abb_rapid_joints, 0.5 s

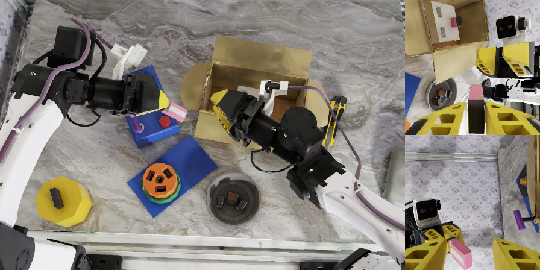R joints 35 80 41 32 -20 87, 318 -7 248, 56 82 -12, -6 -10 -99, 38. L joints -13 89 83 -58 57 -15, 305 102 272, 7 -87 -49, -21 -49 84, 13. Camera -3 -5 935, 35 3 -94, 4 -100 -2
T_ROB_R: MoveAbsJ [35.2,80.1,40.9,32.0,-20.4,86.6], vmax, fine, tool0;
T_ROB_R: g_MoveTo 38.3;
T_ROB_L: MoveAbsJ [-12.5,89.0,82.7,-57.7,57.2,-14.7], vmax, fine, tool0;
T_ROB_L: g_MoveTo 12.7;

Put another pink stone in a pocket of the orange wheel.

T_ROB_R: MoveAbsJ [30.3,79.4,59.7,-11.5,-22.5,66.0], vmax, fine, tool0;
T_ROB_R: g_MoveTo 34.4;
T_ROB_L: MoveAbsJ [-20.5,78.1,73.3,-58.4,29.5,-11.7], vmax, fine, tool0;
T_ROB_L: g_MoveTo 0.0;
